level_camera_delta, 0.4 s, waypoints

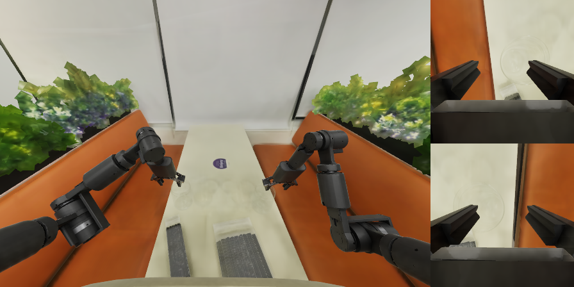R 292 555 484, -2 96 29, 100 1 5, 76. L -212 548 501, 1 96 29, 100 1 -8, 76. Base. Camera 703, 0 53 85, 100 0 0

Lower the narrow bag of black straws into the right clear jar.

R501488500504452503460 L511492461494553505501
